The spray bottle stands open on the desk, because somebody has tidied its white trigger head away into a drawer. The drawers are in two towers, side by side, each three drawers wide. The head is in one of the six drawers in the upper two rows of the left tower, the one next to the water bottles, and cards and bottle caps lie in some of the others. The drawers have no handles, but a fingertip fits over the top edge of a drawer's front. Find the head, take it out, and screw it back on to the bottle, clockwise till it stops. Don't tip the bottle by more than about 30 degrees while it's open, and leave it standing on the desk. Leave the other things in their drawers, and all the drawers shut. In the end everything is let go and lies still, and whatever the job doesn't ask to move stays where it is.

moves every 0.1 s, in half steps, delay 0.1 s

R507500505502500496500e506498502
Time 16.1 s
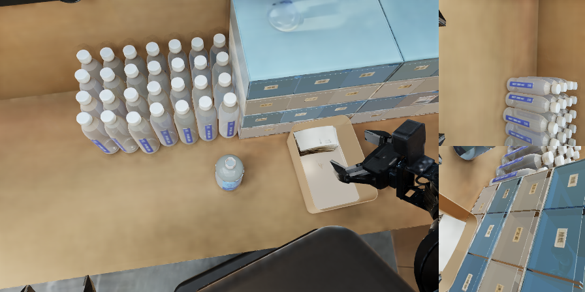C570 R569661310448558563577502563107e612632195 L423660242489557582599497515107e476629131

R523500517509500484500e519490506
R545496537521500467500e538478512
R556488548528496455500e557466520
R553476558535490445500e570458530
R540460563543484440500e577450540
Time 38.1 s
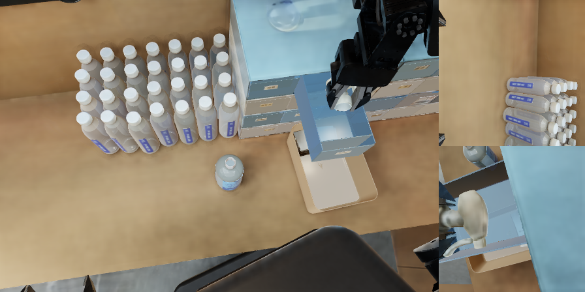C570 R558625317503599485599495487030e616536280 L423660242489557582599497515107e476629131

hold
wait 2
R500494489498508504490 L508504506500504500500
R501488478494516508490 L516508513503508499500
R501484477493520510490 L520510515503510497500e467476481
R503486484496516509490 L516510509501508498500e461472479
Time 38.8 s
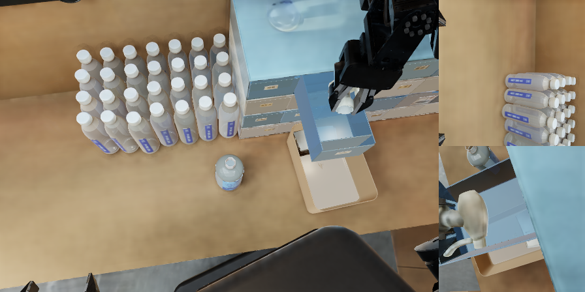C570 R558623314498598482598498480030e618536278 L425661244492555583599496512107e474629131

R502488481496514509490 L517514507498510499500
R500490476495516511490 L519512511501510498500
R500490474495518511490 L520510513501510498500
R500490476496516509490 L519510512501508498500e469484491
R500490476496516509490 L518508514503508499500e465482491
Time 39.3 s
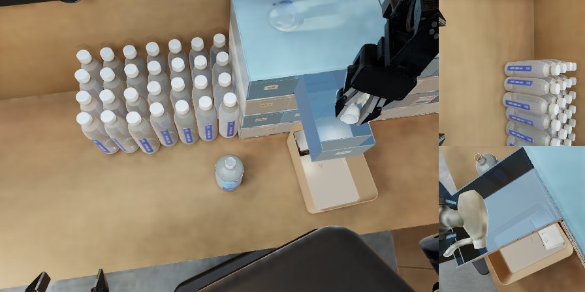C570 R558621308488597478594505466030e623536270 L429663247499554584600495504107e468625128

R500492474496516509490 L519514511501510498500
R501494472496518509490 L520512513502510496500
R500494474496516509490 L518510514501508498500
R500496474496516509490 L518508514503508499500
R500498474496518509490 L520508515503510499500
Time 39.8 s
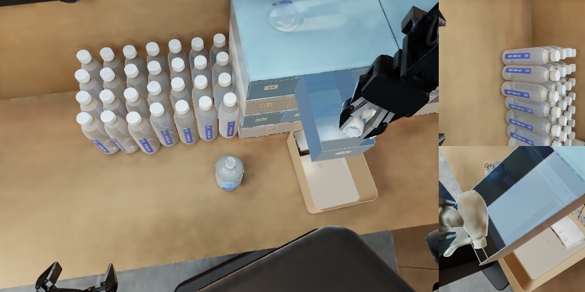C570 R558619301476594476587510453030e627534261 L433665251506553585600494496107e462624128

R501500472494518508490 L520510515503510499500
R501500472494516508490 L517508516503508499500
R500502474496518509490 L517508516503508499500e473500506
R500504474496518509490 L519508517503510499500e469500506
R501506472493518510490 L521510516502510496500
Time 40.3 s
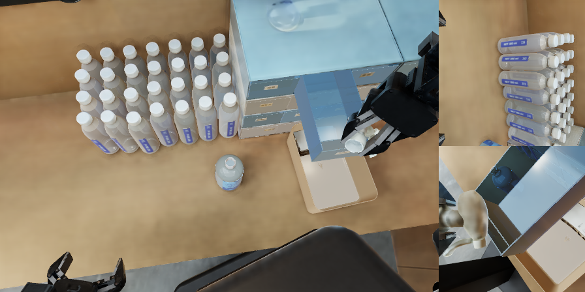C570 R558620294465591476578514439030e628533252 L438667254513551585599494489107e457625129

R500504476494516508490 L518508514502510496500
R500506476494518508490 L518506514503510499500
R500510476493518510490 L517508516503510499500
R500512474493520510490 L520510515503510499500
R501508478496516509490 L514506513503508499500
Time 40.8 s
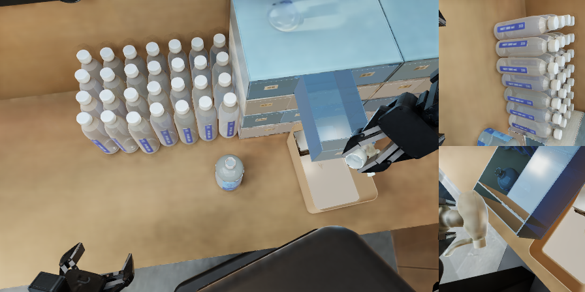C570 R557622288454586477566517427030e629532244 L442669258521549584598492480107e452626131

R500510480496516509490 L516506513503508499500
R498514480493518510490 L517508516503510499500
R500518476492520509490 L521510518503512499500
R501512483495514507490 L514506513503508499500
R500514485494516508490 L514506513503508499500
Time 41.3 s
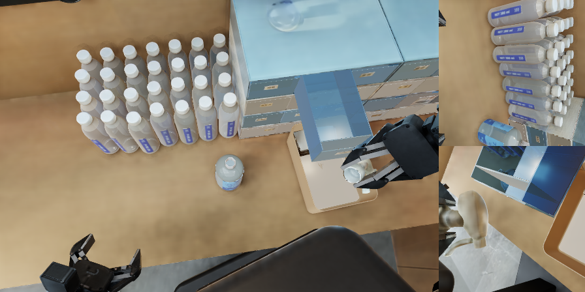C570 R557625282443580481553517417030e629532238 L446671261529547583596492472107e448628134

R497520486495520511490 L516508513503510499500
R499524482493522512490 L519508517503512499500
R498524484490522513490 L519508517503512499500
R499526487490524513490 L521508518505512498500
R497526488493522512490 L519508517505512498500
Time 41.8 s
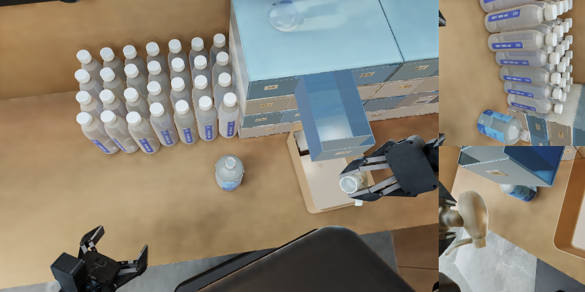C570 R557630279433573488535517408030e631534236 L451673265537545581593491463107e444630138

R495526491490522513490e508508517 L518510514503512499500
R495528496489524515490e511512524 L519508517503512499500
R500528496491520511490 L517508516503512499500
R500526500491522511490 L517508516503512499500
R498528506490524513490 L519508517503512499500
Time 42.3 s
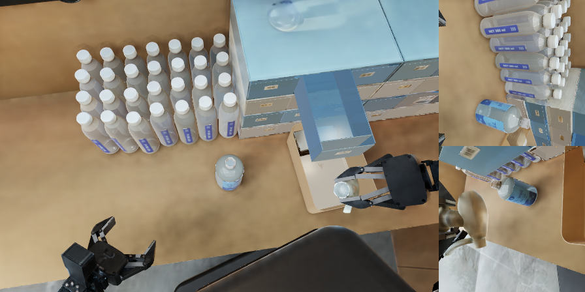C570 R556636278423564498514513402030e634537239 L456675268546542578588491453107e440633143

R498526504491520511490 L518506514503512499500
R498522510490520513490 L515506515504512500500
R497522516490524513490 L517508516505512498500
R498520514493522512490 L515508515503510497500
R497514518493516510490e510522526 L515508515503510499500
